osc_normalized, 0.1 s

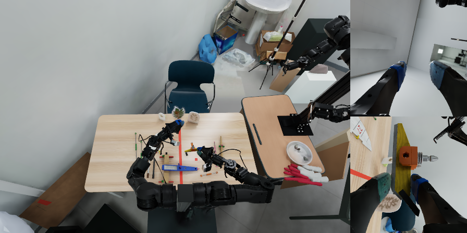R 260 -111 289, 57 80 -19, 31 1 95, 23. L 376 -14 441, 35 -77 54, 27 -47 -84, 31. Camera -97 46 1329, 49 -3 -87, -4 -100 1

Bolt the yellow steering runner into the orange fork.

[0.009, -0.010, 0.001, -0.002, -0.017, 0.001, 1.00, 0.044, 0.014, -0.024, -0.034, 0.078, 0.039, 0.00]
